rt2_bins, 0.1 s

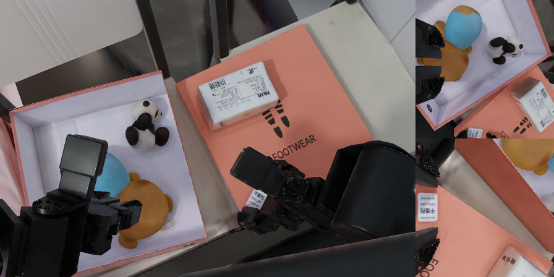R 233 -101 64, 31 23 -92, 59 -81 0, 58. L 298 117 188, 20 -30 -93, -64 -76 10, 11. Camera 162 24 992, 21 -10 -97, -41 -91 0

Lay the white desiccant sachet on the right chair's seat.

0 129 128 129 128 128 128 75 128 128 128 128 128 128 225
